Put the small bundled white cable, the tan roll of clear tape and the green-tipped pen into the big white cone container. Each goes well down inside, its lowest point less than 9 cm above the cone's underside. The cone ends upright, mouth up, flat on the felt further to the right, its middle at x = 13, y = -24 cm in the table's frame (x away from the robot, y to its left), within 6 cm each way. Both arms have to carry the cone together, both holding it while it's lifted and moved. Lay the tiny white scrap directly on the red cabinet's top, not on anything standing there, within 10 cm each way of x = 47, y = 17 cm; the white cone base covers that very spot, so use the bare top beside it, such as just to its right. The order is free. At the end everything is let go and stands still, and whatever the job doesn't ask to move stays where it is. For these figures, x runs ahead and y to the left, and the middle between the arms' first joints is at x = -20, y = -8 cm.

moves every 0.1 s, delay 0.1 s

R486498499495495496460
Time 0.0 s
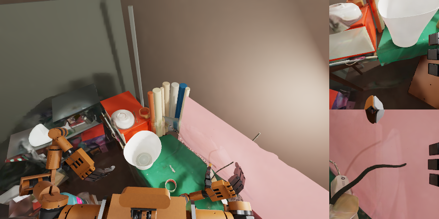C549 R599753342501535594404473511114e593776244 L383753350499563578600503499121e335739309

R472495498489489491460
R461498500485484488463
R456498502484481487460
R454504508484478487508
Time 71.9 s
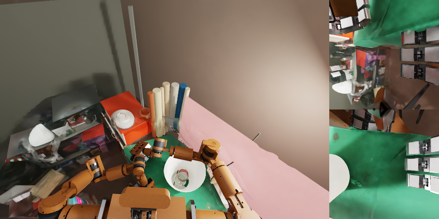C549 R469779356554565447478450416061e568702339 L452794324424517563553571546050e400749324

R498499501e499506499
R499500499
hold
hold
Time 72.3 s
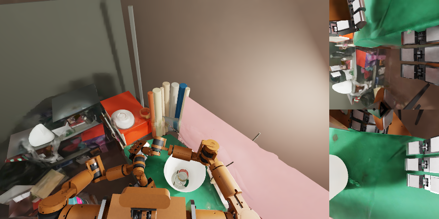C549 R468778356554565446479449417061e566703339 L452794324424516563553571546050e400749324

hold
L500498500
L500497500
L500496500
L500495500
L500494500
L500493500
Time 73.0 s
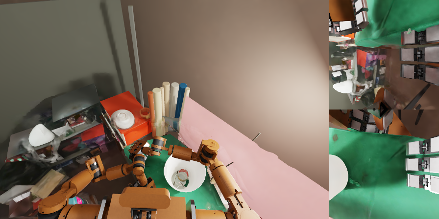C549 R468778356554565446479449417061e566703339 L451792324423516562553571547050e401748325

L500490500
L500488500
L500493501
hold
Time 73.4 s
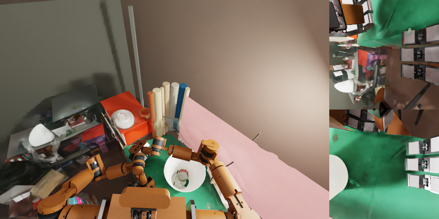C549 R468778356554565446479449417061e567703339 L451788324423516562553571547050e401747325

hold
hold
R514500507 L500498499
R527499513 L499495498
R537499518 L497491500502499498500
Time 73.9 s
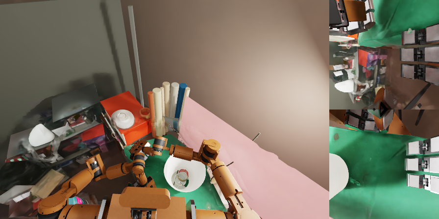C549 R473778357553565446479448417061e572703340 L451787324423516562553571547050e401747326

R543500521 L496488502504498496500
R548500524 L498483509504496494495
R548499523 L498480516504493493495
R548499523 L498477522504491492500
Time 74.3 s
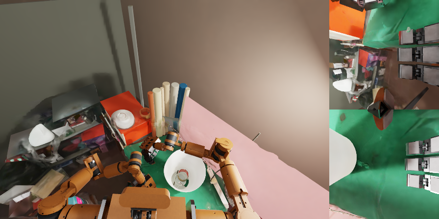C549 R492778366554565447479449417061e589702342 L451780327421520558556563554045e399745328

R549499524 L498476526503489491500
R543499521 L496474527502488492495
R536499517 L493473528501488494494
R524499512e519493497 L491472529499488495500
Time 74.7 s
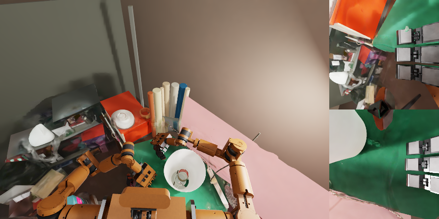C549 R511778375554565446478449417061e604701341 L449769339415528545553555565038e394740332

R515500508e512493498 L489471529498488495500
R507500503 L489471529498488495495
R502500500 L489472529498488495494
L489471529499488495500
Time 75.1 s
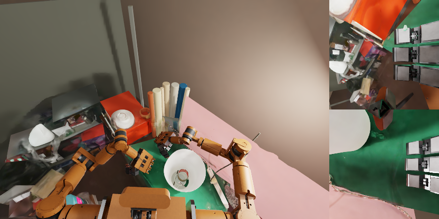C549 R514778376554565446479449417061e608700340 L445757351411536528544553572031e391733337

L489471529498488496500
L490472527498489496496
L490474526499489496500
L492481519499492497500e506493504
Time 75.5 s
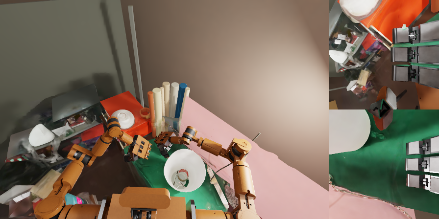C549 R514778376554565446479449417061e608700340 L441745363410542512535553577025e390726341

L495488512499495498500e509499501
L498495505499497499500
hold
hold
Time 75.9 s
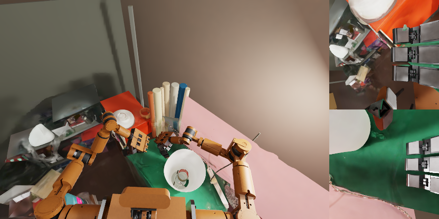C549 R514778376554565446479449417061e608700340 L439742366410543507532553579025e391724342

hold
L503500506500499500500
L506500513500497499500
L508500518501496499500
L510500520501495499500e515498501
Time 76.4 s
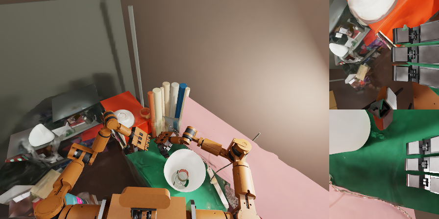C549 R514778376554565446479449417061e608700340 L441742371410544503529553580025e393723342

L511500522501495499500e518498500
L511500522500495498500
L511500522500495498500
L511500523501495499500
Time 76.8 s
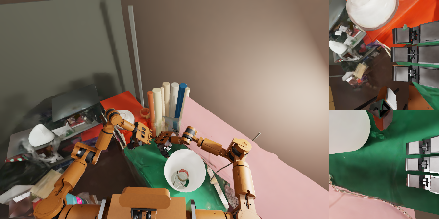C549 R514778376554565446479449417061e608700340 L446742380411546497524552582025e399721343

L510500523500495499500e518493501
L510500523500495499500e520493500
L509501522500495498500
L507501522500496498500
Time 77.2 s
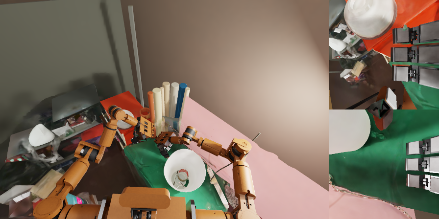C549 R514778376554565446479449417061e608700340 L451742390413548491519551584025e404717343

L503501522500497498500
L501502522500497498500
L499503523500497498500e510490501
L499503522499497498500e511490501
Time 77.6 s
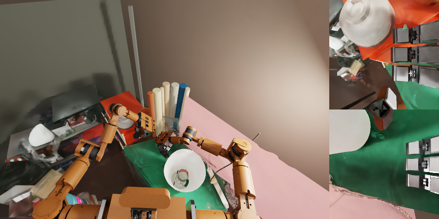C549 R514778376554565446479449417061e608700340 L452743400415550487517551584025e407712344

L500503518499498496500
L500503515499498494500
L499502511499499492500
L501502507499500491500
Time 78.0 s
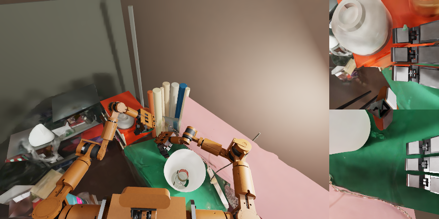C549 R514778376554565446479449417061e608700340 L452744406419557484520551584024e408710345

L501502505498500490500
L501503503498501489500
L500503503498501489500e500509499
L500503503498501489500e501508499
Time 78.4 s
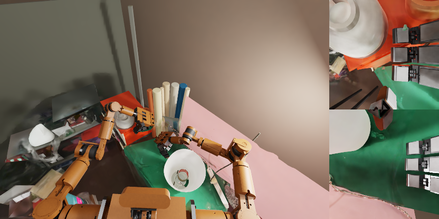C549 R514778376554565446479449417061e608700340 L453745408429569483529550582024e406712345

L501503502498501490500
L501503501498500491500
L501502501499500494500
L500501501499500496500
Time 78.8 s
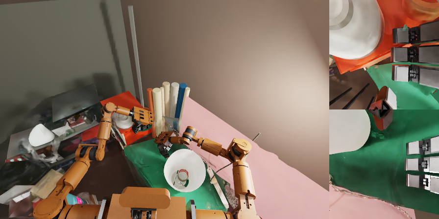C549 R514778376554565446479449417061e608700340 L453746409438576482535547581025e405714345

hold
hold
hold
hold
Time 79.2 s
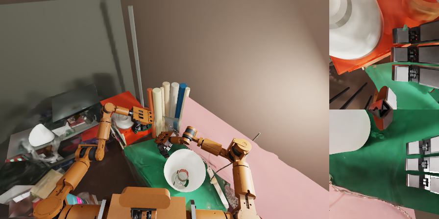C549 R514778376554565446479449417061e608700340 L453746409440577482536547580025e404715345

L500501502500500494500
L501502502500501489500
L501504502500501486500
L501504503500500483500
L501504503499500483500
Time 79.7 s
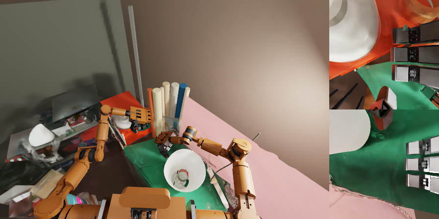C549 R514778376554565446479449417061e608700340 L454747411457588482546539580025e402719344

L501503502499501484500
L498501501500500487508
L496500500500500490508
L496501500500500492500
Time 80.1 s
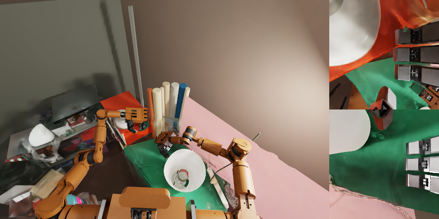C549 R514778376554565446479449417061e608700340 L453748411474595482553529580030e400723343

L496499500501500494506
L495499499501500494508
L495498499501500493500
L496499500501500495500
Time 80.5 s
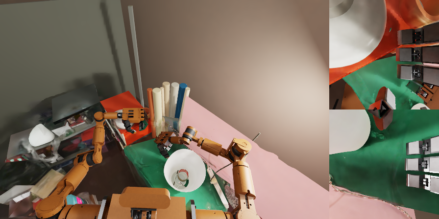C549 R514778376554565446479449417061e608700340 L451747411484597483556523580039e399725343

L497500500500500497500
L499500499
hold
hold
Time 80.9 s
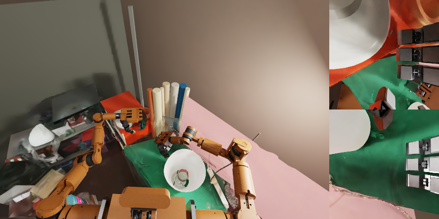C549 R514778376554565446479449417061e608700340 L450748411487598483556522580039e398726342

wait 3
L501491498
L502482495
L507477484
L510474474
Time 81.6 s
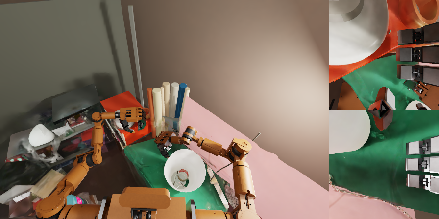C549 R514778376554565446479449417061e608700340 L451741408487598483555522580039e400728341

L512475467
L514477462
L511484472
L507490482
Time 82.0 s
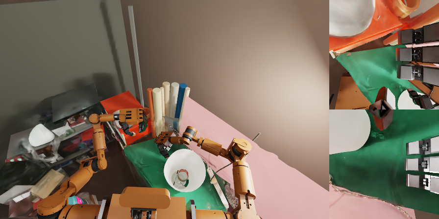C549 R514778376554565446479449417061e608700340 L455731394487598483556521580039e406735337

L503495492
L501499498
hold
Le495502500
